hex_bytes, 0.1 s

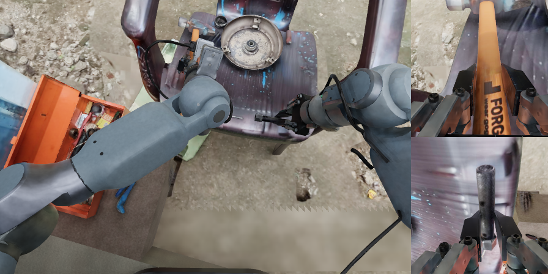R 196 644 167, -29 95 12, -17 7 -98, 15. L -27 677 361, -11 70 70, 95 28 -13, 25. Camera 709, 1 98 19, 100 -1 0

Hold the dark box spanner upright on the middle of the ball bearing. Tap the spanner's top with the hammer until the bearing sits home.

7F57F97F980A7FD7FFFFF8017FA7FD800800800FFF
